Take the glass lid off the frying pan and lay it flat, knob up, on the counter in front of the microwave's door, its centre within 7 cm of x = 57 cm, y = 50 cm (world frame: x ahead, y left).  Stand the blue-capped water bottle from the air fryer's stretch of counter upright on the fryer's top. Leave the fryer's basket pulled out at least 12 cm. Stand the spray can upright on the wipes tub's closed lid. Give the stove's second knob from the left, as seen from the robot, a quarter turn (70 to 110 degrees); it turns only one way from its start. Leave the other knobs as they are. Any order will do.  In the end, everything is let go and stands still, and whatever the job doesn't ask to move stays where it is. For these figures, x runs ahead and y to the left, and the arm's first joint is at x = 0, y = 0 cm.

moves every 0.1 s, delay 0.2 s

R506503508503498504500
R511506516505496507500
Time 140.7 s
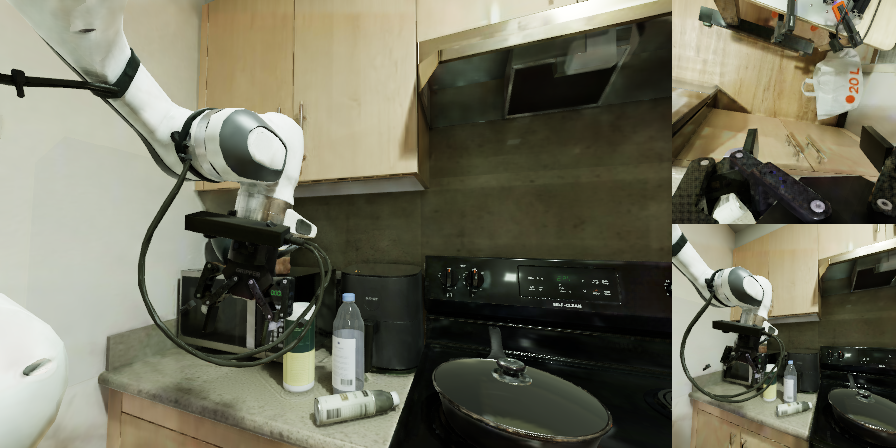C498 R461541365482598492403484517089e425443265

R523511533512493513500
R533514548516491517500
R546514563523489517500
R556514574527487516500
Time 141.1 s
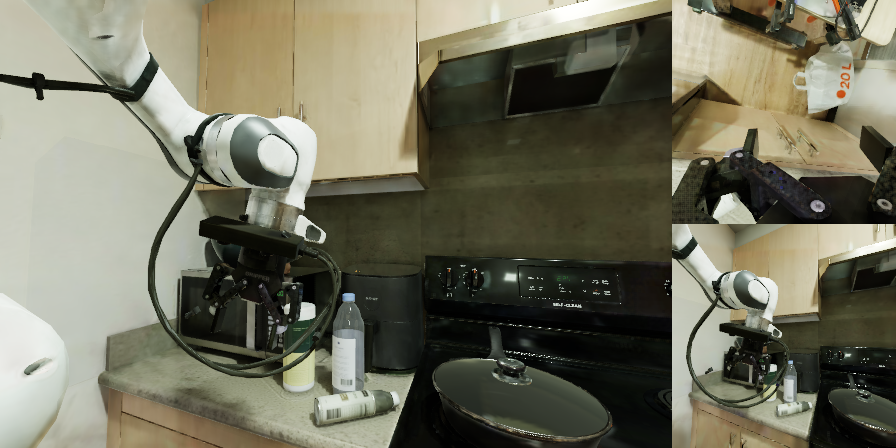C498 R464542369475597499404476512089e428442269

R564510580532488510500
R569507583535490505500
R571500581538493497500
R571494579540496492500
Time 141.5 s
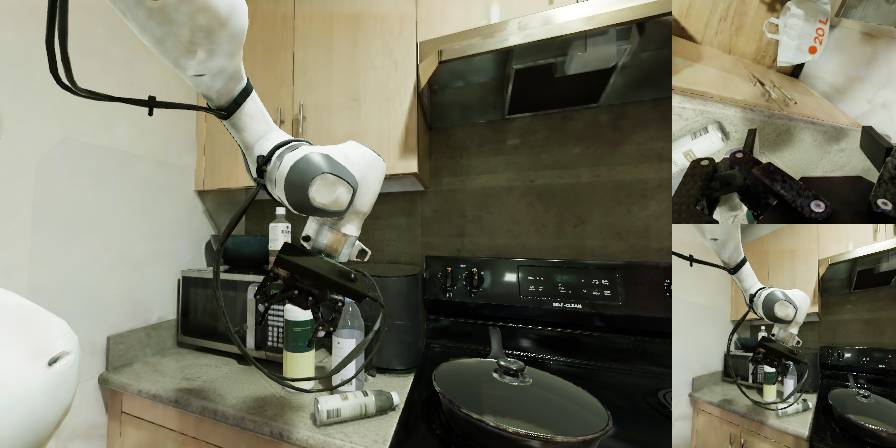C498 R478545389459588524409460491089e439439285

R567488572540500486500
R564484566539503483500
R555484553533504483500
R547484544528505483500
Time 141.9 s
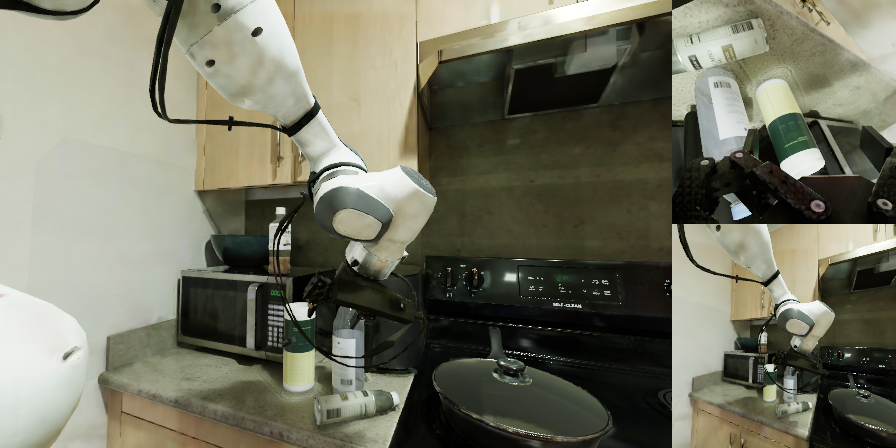C498 R497543411462572558407472474089e446439301

R536487532521505486500
R528489524515504489500
R518493514509502492500
R513495509505501495500
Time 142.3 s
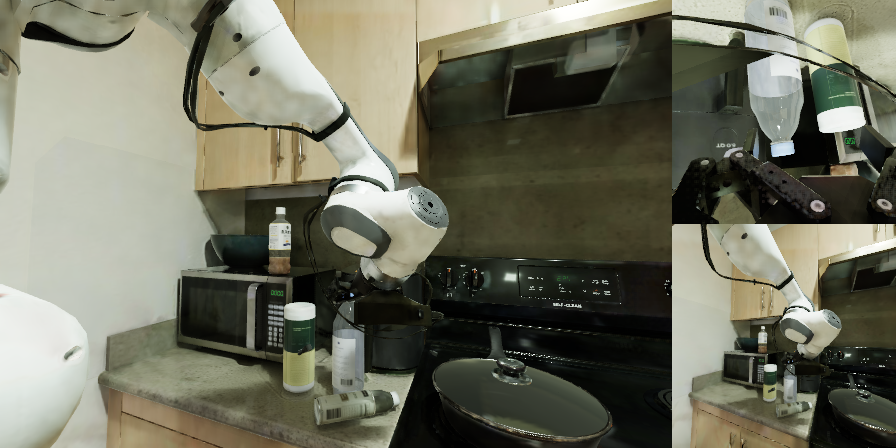C498 R509539424475557579404493474089e448441308

R509497505502501496500
R507497504501501497500
R507497503
R506498503
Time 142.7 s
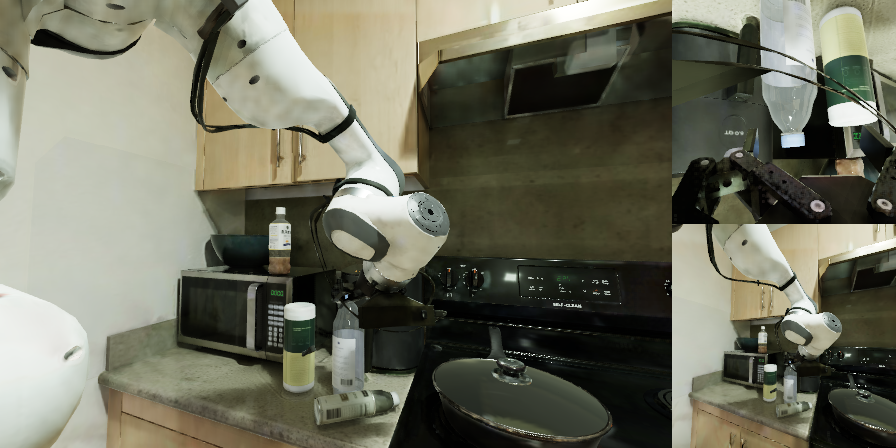C498 R512538426478554581403498475089e448441310

R505498503
R503500502
R502500501
R501501500
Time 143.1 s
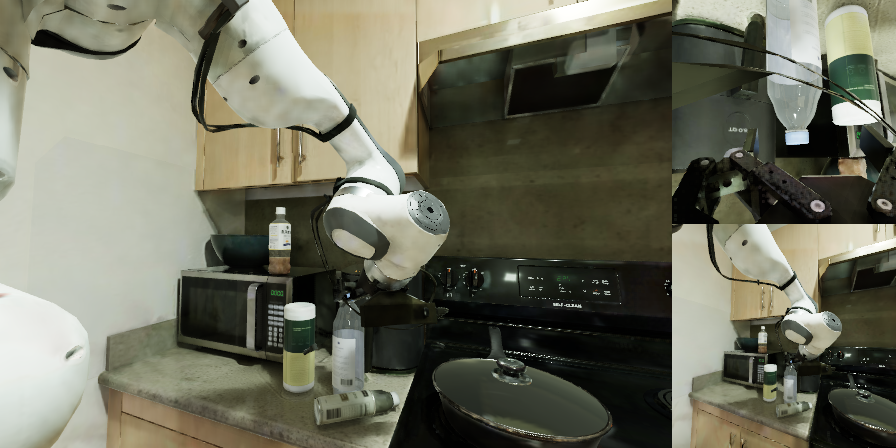C498 R513537426479553582403500476089e448441310

hold
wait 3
R498507505
R497514511
R494526523
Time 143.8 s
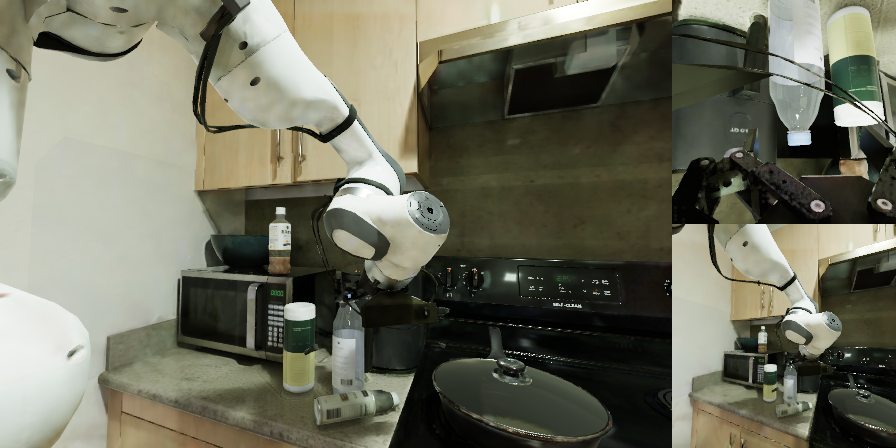C498 R513538426480553582403500476089e448441311

R491535533498500500500
R490540539
R491541541
R495536536
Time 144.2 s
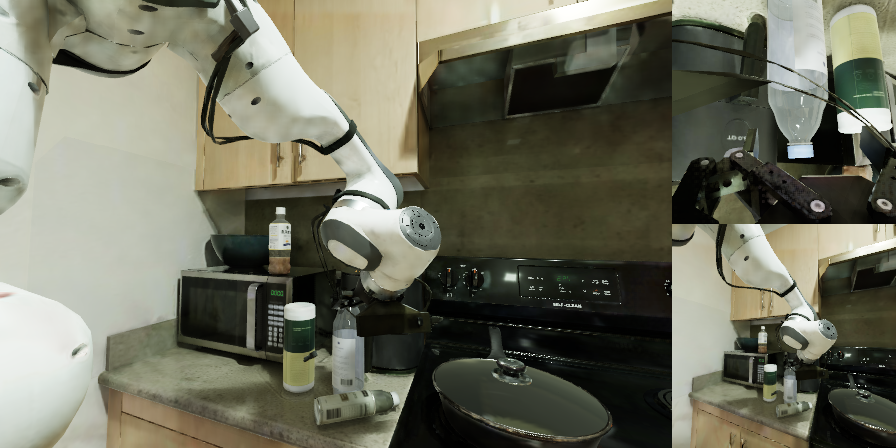C498 R511544432480553583403500477089e449443317

R498530530
R499524525
R499520523
R498518522
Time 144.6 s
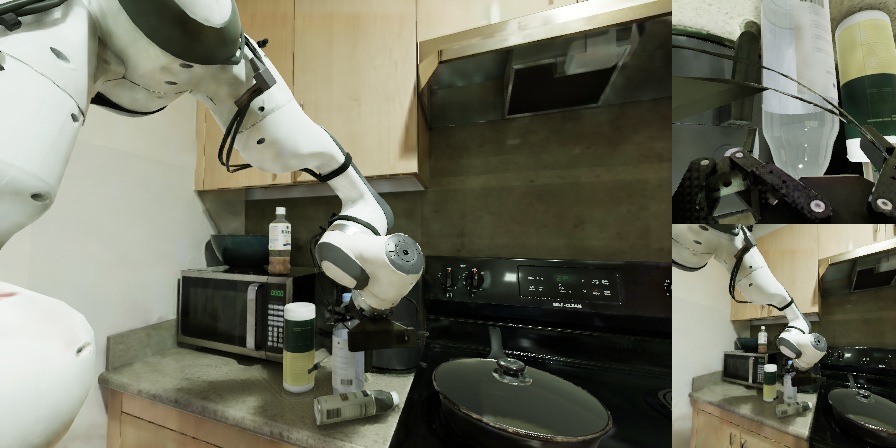C498 R508554442480554581403499476089e449448329

R497519522
R497518520
R497517518
R499512512
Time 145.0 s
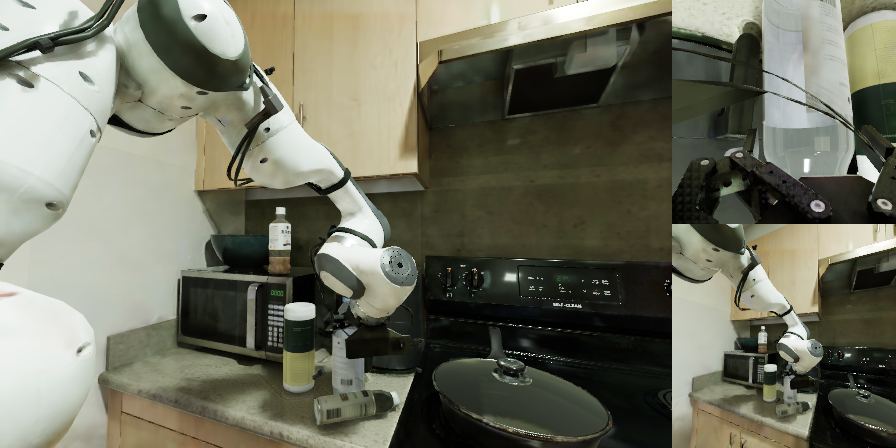C498 R507559448480554582403500476089e450452335

R500507507
R501503504
R501500502
hold
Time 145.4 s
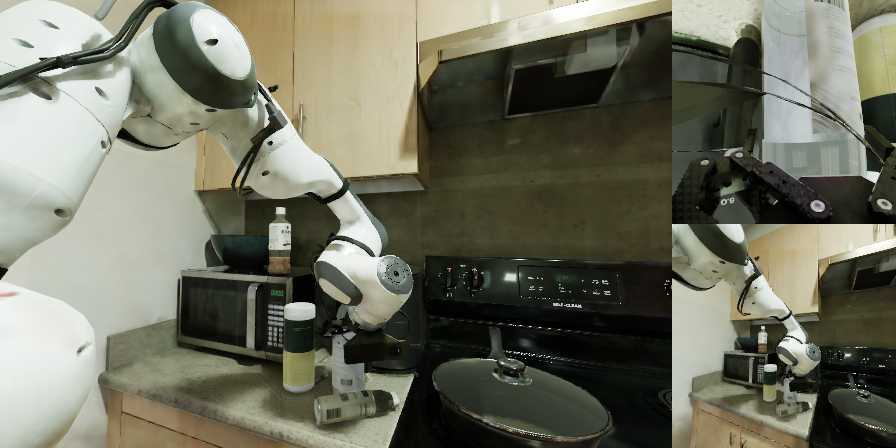C498 R507563451480555581403500476089e450455339

hold
hold
hold
hold
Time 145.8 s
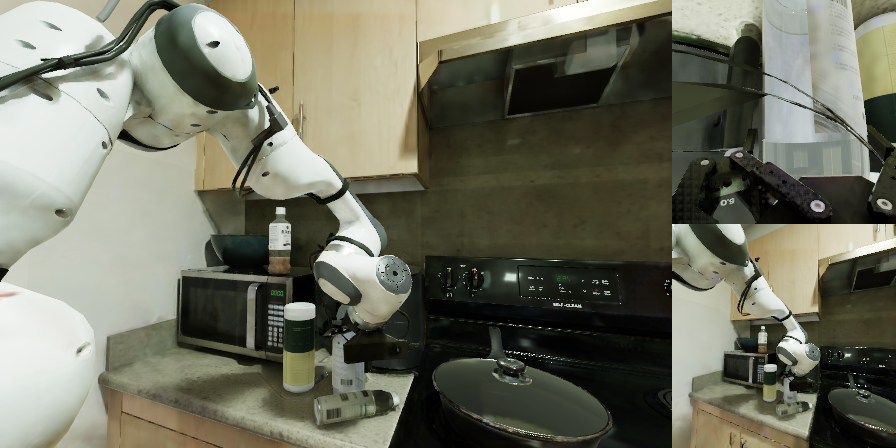C498 R507563452480555581403500476089e450455339

hold
hold
hold
hold
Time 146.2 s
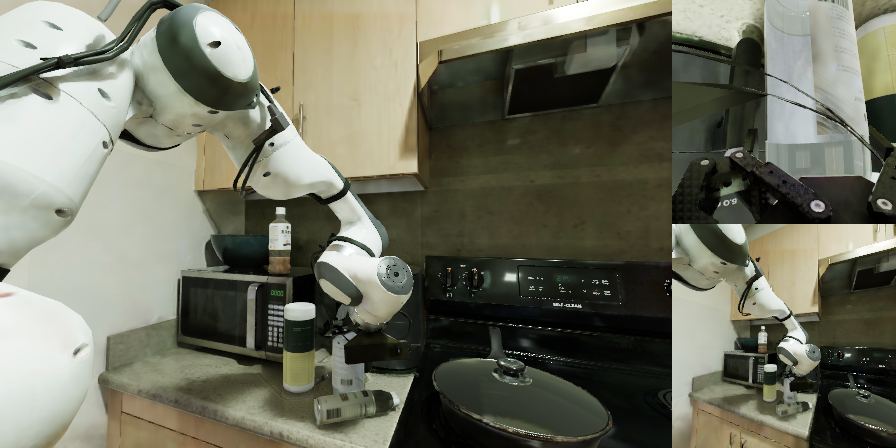C498 R507563452480555581403500476089e451455339

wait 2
R499499499500500500460
R499499499500500500460
R499499499500500500460
R499500499500500500460
R499500499500500500460
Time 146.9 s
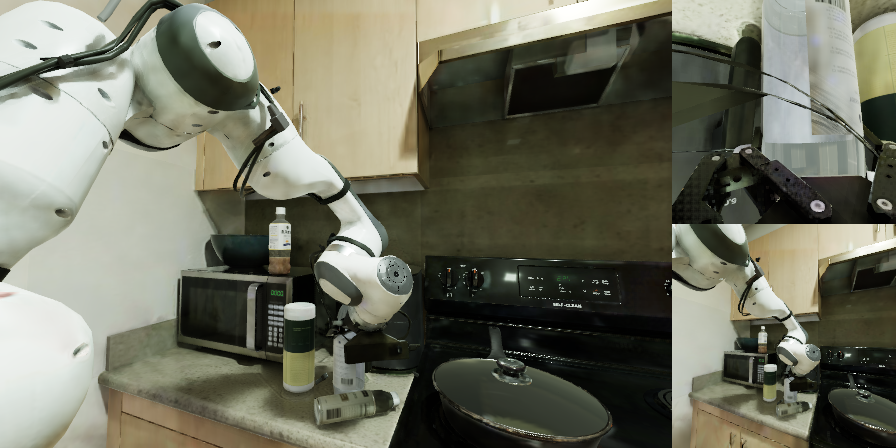C498 R507563452480554581403500476078e451455339

R499500499500500500460
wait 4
R498490499
R498480499
R497460499
R497444498500502500490
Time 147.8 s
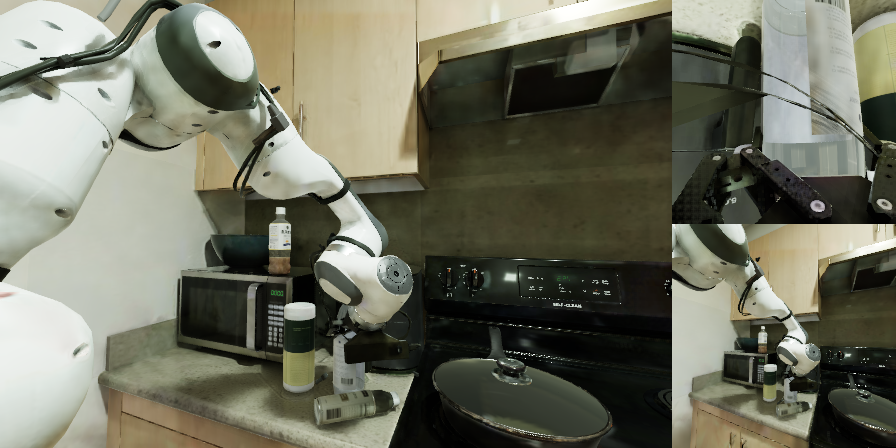C498 R507562452480554582403500476078e450454338

R495424497499506501490
R493412496499509501490
R490405494499512501490
R489403493500514501490
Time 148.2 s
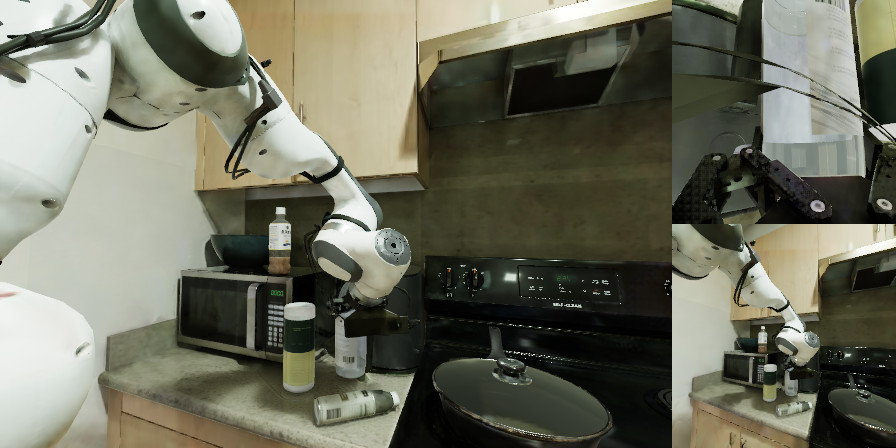C498 R508547454483554583402501480078e448450331

R488405492500516502490
R488408492500517502490
R489416492499516502490
R490424493500516502490
